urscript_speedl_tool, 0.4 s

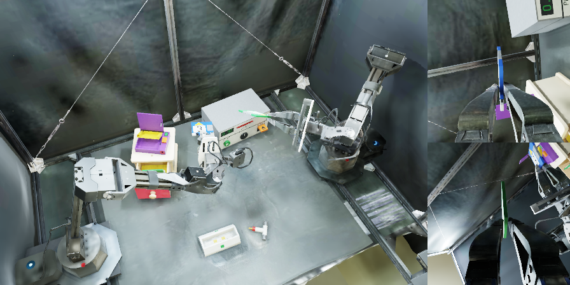R 167 734 652, -91 10 40, -19 76 -62, 5. L -36 862 689, -13 20 97, -4 98 -21, 4. Camera 1075, 0 80 61, 100 0 0

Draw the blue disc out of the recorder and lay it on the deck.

speedl(in_tool([-0.001, 0.000, 0.000, 0.00, 0.00, 0.00]), a=5) # right
rq_move(255) # right
speedl(in_tool([0.101, 0.001, 0.061, 0.21, -0.14, -0.03]), a=5) # left
rq_move(255) # left
